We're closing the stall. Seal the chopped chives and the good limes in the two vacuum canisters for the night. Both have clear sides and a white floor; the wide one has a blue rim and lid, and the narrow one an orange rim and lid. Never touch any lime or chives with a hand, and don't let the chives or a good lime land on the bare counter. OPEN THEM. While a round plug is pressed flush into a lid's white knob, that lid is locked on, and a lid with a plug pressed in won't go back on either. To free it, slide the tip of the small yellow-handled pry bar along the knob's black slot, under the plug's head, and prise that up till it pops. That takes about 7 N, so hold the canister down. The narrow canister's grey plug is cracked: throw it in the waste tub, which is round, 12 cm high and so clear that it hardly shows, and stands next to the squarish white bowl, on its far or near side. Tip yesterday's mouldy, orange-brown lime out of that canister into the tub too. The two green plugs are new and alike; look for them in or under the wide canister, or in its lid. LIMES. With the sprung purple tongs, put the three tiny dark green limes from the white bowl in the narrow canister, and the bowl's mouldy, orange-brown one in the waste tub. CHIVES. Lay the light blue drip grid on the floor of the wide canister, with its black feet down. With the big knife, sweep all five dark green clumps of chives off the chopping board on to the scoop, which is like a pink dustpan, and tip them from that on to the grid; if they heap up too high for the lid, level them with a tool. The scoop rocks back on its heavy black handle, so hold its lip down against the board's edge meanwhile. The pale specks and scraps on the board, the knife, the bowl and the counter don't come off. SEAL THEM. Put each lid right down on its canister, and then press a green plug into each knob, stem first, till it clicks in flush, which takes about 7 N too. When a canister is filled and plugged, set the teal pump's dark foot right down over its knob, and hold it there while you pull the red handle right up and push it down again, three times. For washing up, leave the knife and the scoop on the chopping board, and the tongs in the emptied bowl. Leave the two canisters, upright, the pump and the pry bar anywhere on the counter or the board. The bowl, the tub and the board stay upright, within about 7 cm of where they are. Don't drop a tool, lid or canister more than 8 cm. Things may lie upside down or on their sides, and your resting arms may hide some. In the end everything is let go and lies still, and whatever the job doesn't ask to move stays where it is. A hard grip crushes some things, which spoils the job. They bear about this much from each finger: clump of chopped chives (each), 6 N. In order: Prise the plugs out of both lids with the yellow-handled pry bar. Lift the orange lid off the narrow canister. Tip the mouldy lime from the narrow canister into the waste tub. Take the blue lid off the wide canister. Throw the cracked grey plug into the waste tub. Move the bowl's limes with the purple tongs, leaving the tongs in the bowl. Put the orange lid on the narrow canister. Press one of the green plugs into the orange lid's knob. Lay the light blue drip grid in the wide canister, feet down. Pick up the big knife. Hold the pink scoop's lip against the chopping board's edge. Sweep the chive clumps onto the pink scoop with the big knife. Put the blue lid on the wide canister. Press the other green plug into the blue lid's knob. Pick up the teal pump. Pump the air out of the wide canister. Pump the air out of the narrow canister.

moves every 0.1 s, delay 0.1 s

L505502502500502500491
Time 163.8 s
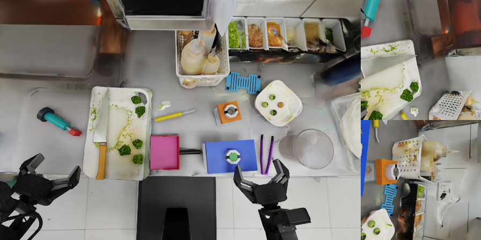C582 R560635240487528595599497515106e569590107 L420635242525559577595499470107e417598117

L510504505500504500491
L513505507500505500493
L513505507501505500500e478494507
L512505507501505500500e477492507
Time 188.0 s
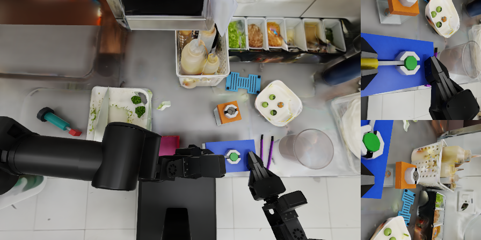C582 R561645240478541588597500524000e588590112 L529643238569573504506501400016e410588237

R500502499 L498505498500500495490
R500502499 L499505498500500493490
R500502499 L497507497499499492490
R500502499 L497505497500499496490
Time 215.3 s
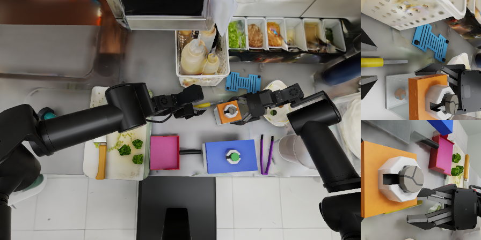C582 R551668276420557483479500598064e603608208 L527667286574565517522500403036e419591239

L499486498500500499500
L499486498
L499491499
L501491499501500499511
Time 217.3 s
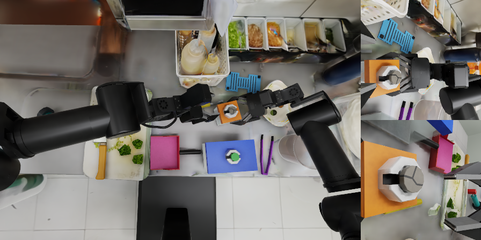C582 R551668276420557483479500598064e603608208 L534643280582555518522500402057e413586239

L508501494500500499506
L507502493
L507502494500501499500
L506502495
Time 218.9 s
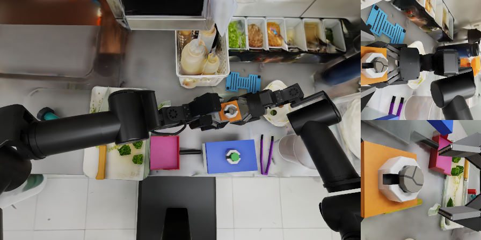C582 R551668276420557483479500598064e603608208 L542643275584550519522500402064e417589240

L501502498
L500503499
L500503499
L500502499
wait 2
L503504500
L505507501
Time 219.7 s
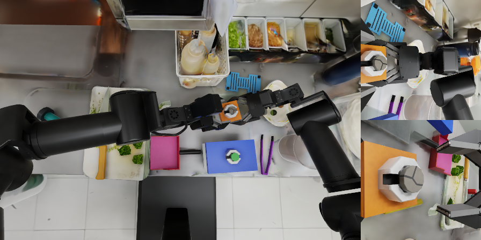C582 R551668276420557483479500598064e603608208 L542643275584550519522500402064e417589240

L506508501
L505506500
L505504500
L506504501
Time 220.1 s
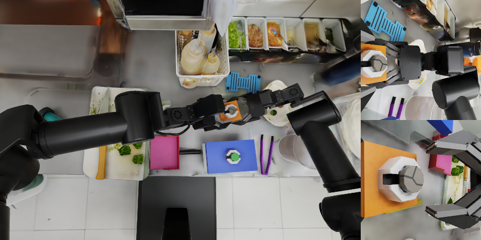C582 R551668276420557483479500598064e603608208 L544646276584550519522500402064e420591240

L506503501
L505503500
L504503500
L504503500
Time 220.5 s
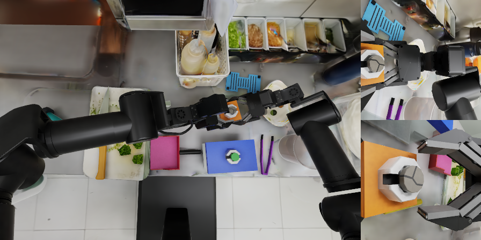C582 R551668276420557483479500598064e603608208 L546647276584550519522500402064e422591240

L504502500
L504502500
L504502500
L504502500
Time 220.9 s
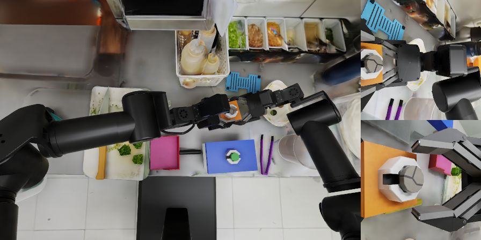C582 R551668276420557483479500598064e603608208 L548648276584550519522500402064e423592240

L504502500
L504503500
L504503500
L504502500
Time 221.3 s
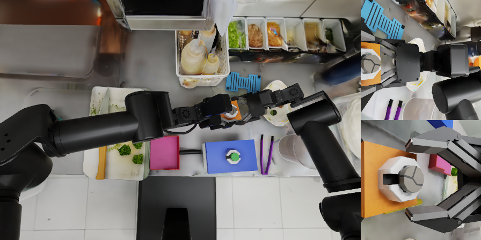C582 R551668276420557483479500598064e603608208 L549649277584550519522500402064e425593241

L504502500
L502501500500500500467
L501501500500500500467
L500500500500500500477
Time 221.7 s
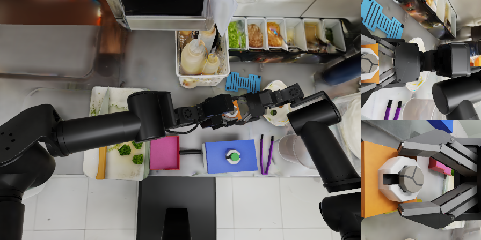C582 R551668276420557483479500598064e603608208 L550649277584550519522500402049e426593241

L500500499500500500487
L500500499500500500487
L500500499500500500487
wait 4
L500494500
L500488500
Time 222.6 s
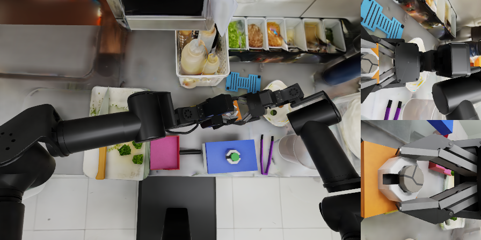C582 R551668276420557482479500598064e603608208 L550649277584551520522501403044e426593241

L501485500
R501501500 L501482501
L501482501
L502483502
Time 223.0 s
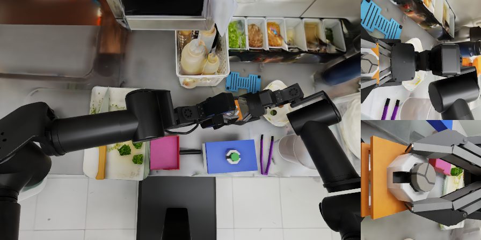C582 R551668277420557483479500598064e603608208 L550645276584551519522500402044e425591241

R500499499 L495491502
R500496499 L490497499
R500494499 L487502498
R500494499 L487504496
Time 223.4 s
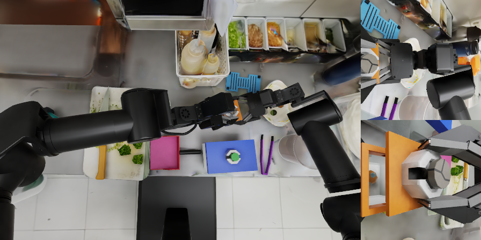C582 R551667277420558483479500598064e603607208 L548642275584551519522500402044e422590241

R500496499 L491503497
R500497499 L492504498
R499496499 L491507497
R499496500 L489511497
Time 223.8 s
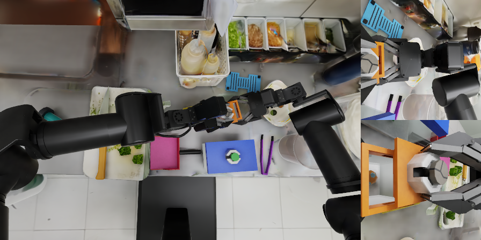C582 R551666276420558483479500598064e604607207 L545643274585550519522501402044e419590240

R499495501 L487515496
R499493501 L485518495
R499492502 L485519494
R499491502 L484522494498500502490
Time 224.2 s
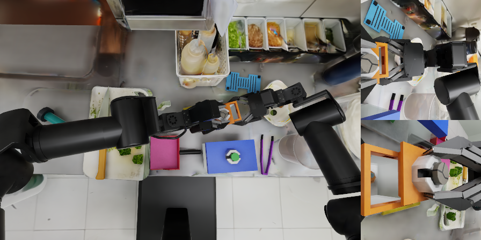C582 R551665276421558482479501598064e605606207 L541645273585548520522501402044e416591238

R499492503 L488518494
R501490502503501501490 L488518494
R503487502504501502490 L486520493499499503490
R504485501504501502490 L484522493498499503490
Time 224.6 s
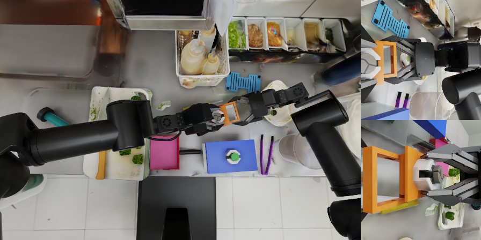C582 R552664276421558483479500598064e607606206 L538648271586548520522501402044e413592236

R503485501504501502490 L485521493498500502490
R503484501504501502490 L484521493
R502485501504501502490 L486518494
R502485500504501502490 L486517495
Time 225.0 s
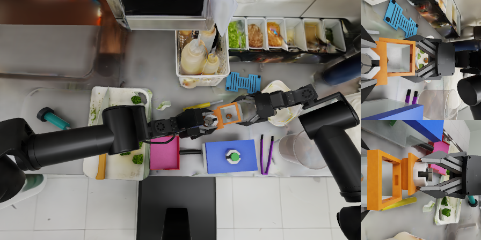C582 R554659276419558488481495598064e610604203 L533654269585549519522500402044e410594234

R503492498503501501490 L491509498
R505493497504501500490 L493508499
R506491497505501501490 L493510498
R508489497505502501490 L491512498
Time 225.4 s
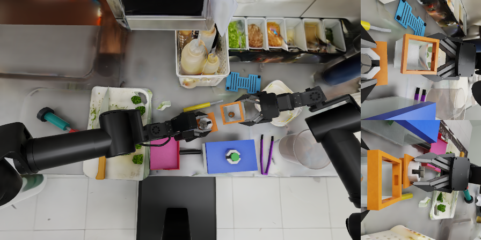C582 R555655276419558493483488598064e614601200 L529659267585550519522500402044e408595232

R508491497505502501490 L491512498
R508490496505502501490 L491512498
R507490496505502501490 L491513498
R504494497 L494508500
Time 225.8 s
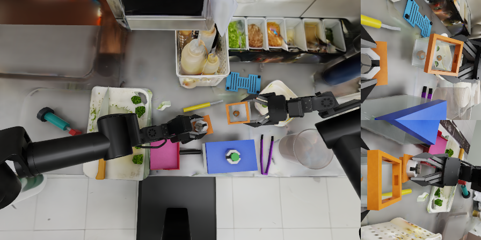C582 R559650275418557500487481597064e618598195 L526664265585550519522500402044e407596230

R505494497503501501490 L497505501
R506490497505502501490 L500503502
R509488497505502501490 L500504501
R509489496505501501490 L501504501
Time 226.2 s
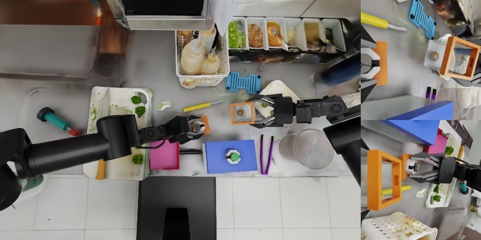C582 R561647274417556506489475596064e621595192 L525666265584550519522500402044e407597229

R509490497506502501490 L501504501
R506491497505502501490 L500503501
R506491496504501501490 L500503501
R507490496505501501490 L501503501
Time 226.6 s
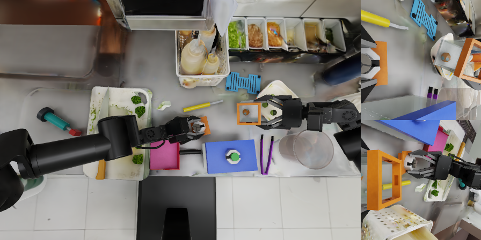C582 R565643274417554512492467594064e624591188 L525668265584550519522499402044e407598229

R509489497506502501490 L501503501
R509489496505502501490 L501503501
R509490496505502501490 L500505501
R508491496505502501490 L499506501
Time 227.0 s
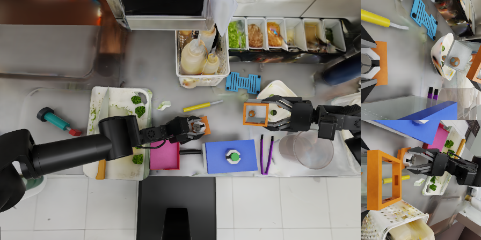C582 R568638273417552519496459591064e627586185 L525669265585549519522500402044e408599229

R509491496505502501490 L498506500500500501519
R509491496506502501490 L498506500500500502519
R510491496506502501490 L499503500500500501515
R510492495505502501490
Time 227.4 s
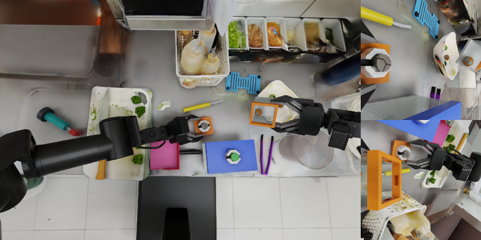C582 R572634272417549527499451587064e629581182 L525670265584550519522500402059e408599228

R511492496505502501490 L500499502
R509493496504502501490
R510494497505502501490
R511494496505502501490
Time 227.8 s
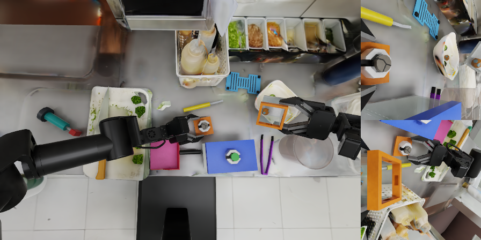C582 R576630271417545533503444583064e631575180 L525670265584550519522500402061e408599228

R513495496505502500490
R512495495506502500490
R512494495506503501490
R513496495505502501490
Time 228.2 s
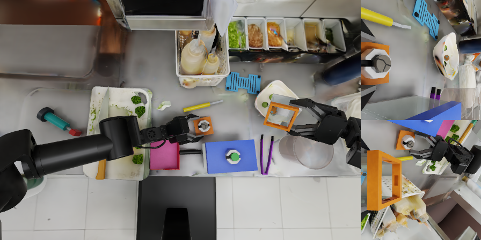C582 R581627270418540541507436577064e632569180 L525670265584550519522500402061e408599229

R514499494505502500490
R514498495505503501490
R514498495505502501490
R511499495504502500490
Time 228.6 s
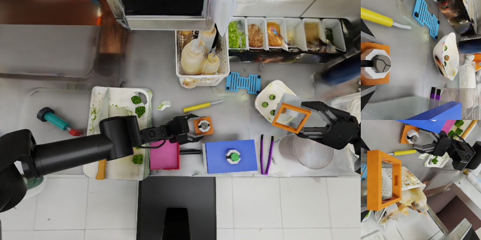C582 R586624268419535547510430570064e633564181 L525670265584550519522500402061e408599229

R512500496504502501490
R513500495505501501490e500501500
R514501496506503501490
R514499497506503501490
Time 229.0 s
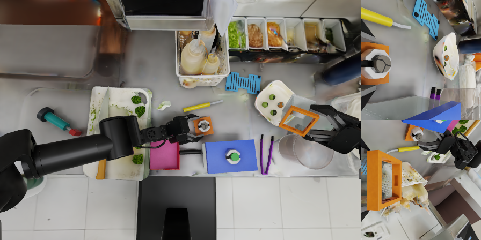C582 R591624267420530552513425564064e633563181 L525670265584550519522500402061e408599229

R514500495505502501490
R511501496503502501490
R510501497504502501490
R512502496505502501490
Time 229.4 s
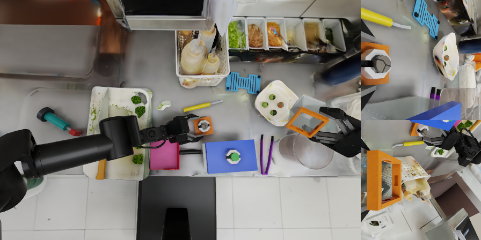C582 R597624265422526557516420558064e633564180 L525670265584550519522500402061e408599229

R514501497505502501490
R514499498506502501490
R514499499507503502490
R514499498506503502490
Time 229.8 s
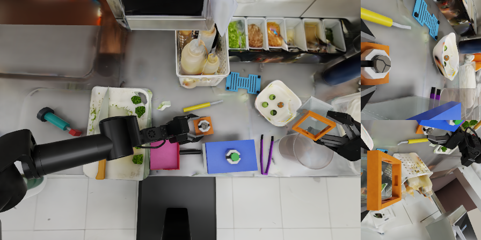C582 R602625263423520560518416551064e632567179 L525670265584550519522500402061e408599229

R514500498506503501490
R514501498507502501490
R513503497506502502490e496522496
R514500500507504502490
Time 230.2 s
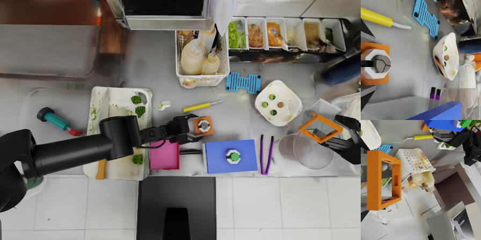C582 R608626261424515564520412544064e631573178 L525670265584550519522500402061e408599229

R513499501507503502490
R512502498506502502490
R513502500507503502490
R513500501507503501490
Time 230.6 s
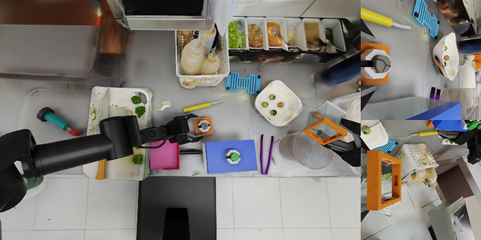C582 R613628260426508567523409536064e629581178 L525670265584550519522500402061e408599229

R512500501507503502490
R508499502505502502490e500499505
R507498503506503500490e502493502
R507503498506501496490
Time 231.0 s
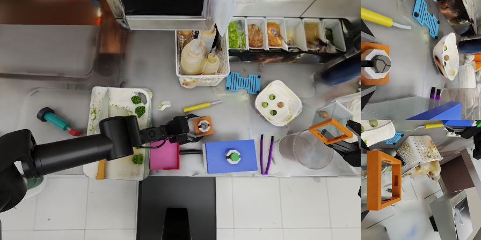C582 R617629260429501571525407526064e628585180 L525670265584550519522500402061e408599229

R507505496507501497490
R504501499505501499490
R503500500508501495490
R505501499513501491490e506485490
